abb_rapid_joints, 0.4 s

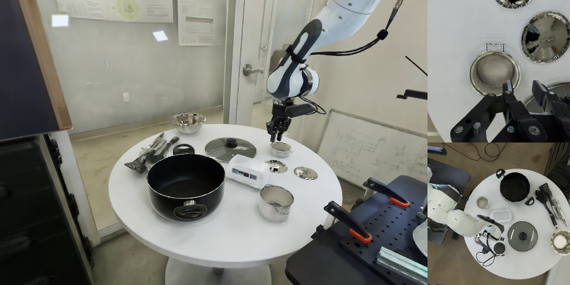R joints -16 42 0 -108 -1 152 -14, 601 -170 87, 1 0 -100, 2 100 0, 35. Camera 33 553 502, 74 -51 -45, -55 -83 3
MoveAbsJ [-16.4,42.1,0.4,-108.3,-1.4,151.7,-13.7], vmax, fine, tool0;
g_MoveTo 35.3;

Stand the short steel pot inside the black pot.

MoveAbsJ [-16.6,43.0,0.4,-106.7,-2.8,150.0,-13.3], vmax, fine, tool0;
